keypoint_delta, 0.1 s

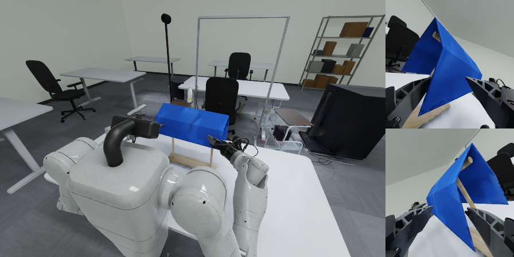R 107 467 640, -50 -1 87, 72 55 42, 74. L -176 472 774, 92 0 39, 32 -55 -77, 75. Camera 773, 0 53 85, 100 0 0

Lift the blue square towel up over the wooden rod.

R496495487512495509493512494 L492493488495491516502508493
